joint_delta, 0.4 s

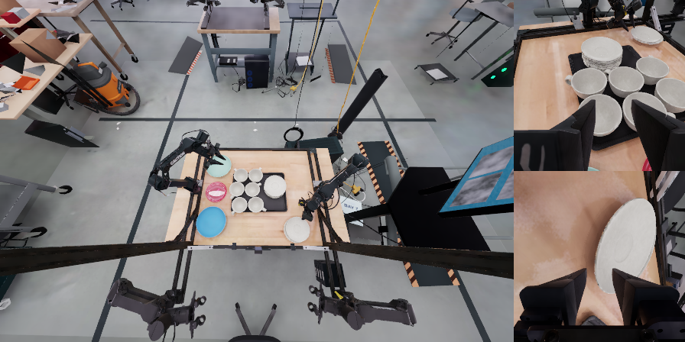R joints 42 57 14 -10 -12 77, -188 -306 51, -54 32 -78, -67 39 63, 30. L joints 64 70 56 -60 60 71, 130 224 241, -27 -84 -47, -95 30 2, 32. Camera -301 4 1055, 41 0 -91, 0 -100 0

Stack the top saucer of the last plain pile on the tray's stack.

R508563494569504510499 L500500500500500500501
